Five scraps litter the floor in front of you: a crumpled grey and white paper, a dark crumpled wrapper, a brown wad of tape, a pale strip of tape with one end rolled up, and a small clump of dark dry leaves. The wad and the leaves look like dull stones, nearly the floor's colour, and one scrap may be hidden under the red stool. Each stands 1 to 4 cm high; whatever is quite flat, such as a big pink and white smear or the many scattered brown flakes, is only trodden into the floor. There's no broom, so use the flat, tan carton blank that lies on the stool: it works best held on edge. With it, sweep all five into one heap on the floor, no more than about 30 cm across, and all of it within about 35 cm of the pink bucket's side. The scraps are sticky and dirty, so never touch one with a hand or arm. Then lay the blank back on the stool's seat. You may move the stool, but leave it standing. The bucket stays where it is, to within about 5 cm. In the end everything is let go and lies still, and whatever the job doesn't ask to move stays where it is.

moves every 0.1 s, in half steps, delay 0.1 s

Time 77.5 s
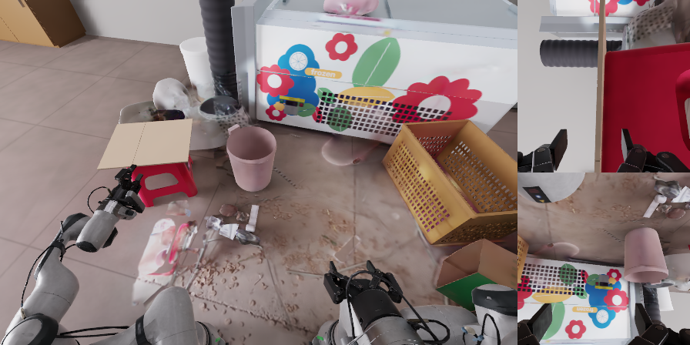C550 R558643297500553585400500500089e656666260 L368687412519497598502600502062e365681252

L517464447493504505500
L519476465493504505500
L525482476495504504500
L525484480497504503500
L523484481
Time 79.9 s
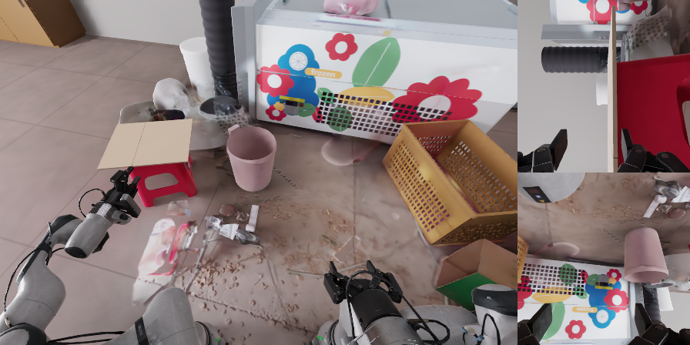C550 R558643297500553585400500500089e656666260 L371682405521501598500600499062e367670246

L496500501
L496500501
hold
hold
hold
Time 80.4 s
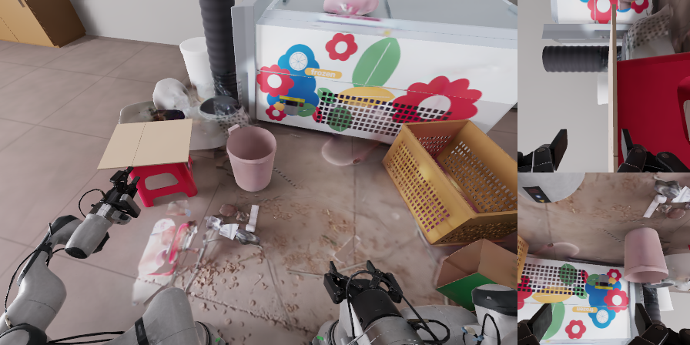C550 R558643297500553585400500500089e656666260 L370682405521500598500600500062e367671246

hold
hold
hold
hold
hold
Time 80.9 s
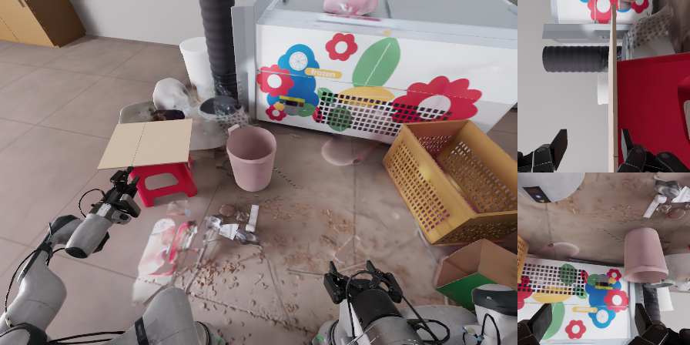C550 R558643297500553585400500500089e656666260 L370682405521500598500600500062e367671246

hold
hold
hold
hold
hold
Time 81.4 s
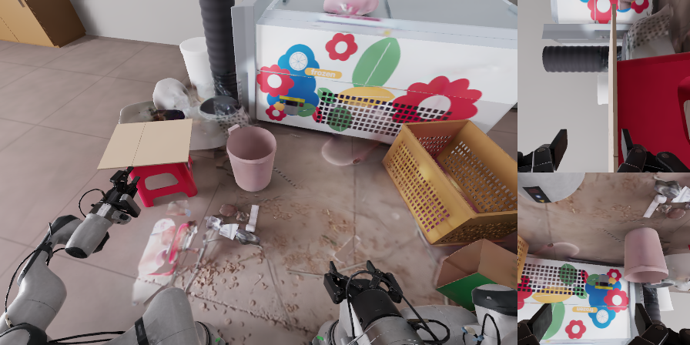C550 R558643297500553585400500500089e656666260 L370682405521500598500600500062e367671246

done
